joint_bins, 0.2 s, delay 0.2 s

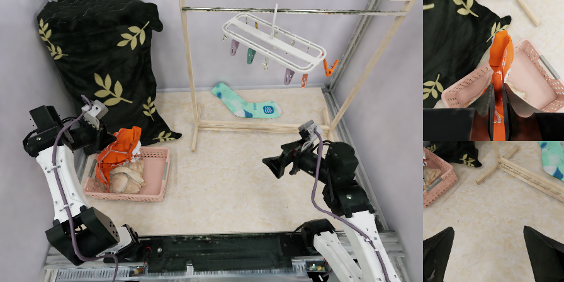R joints 8 32 40 -21 -33 4, 218 -177 264, 73 65 -20, 62 -76 -19, 88. L joints 29 75 80 -61 51 53, 302 346 268, 69 -51 -51, -62 -78 -5, 9. Camera -184 18 932, 56 0 -83, -3 -100 -2

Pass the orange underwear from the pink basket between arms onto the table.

129 138 131 134 113 122 255 120 129 140 112 135 131 0
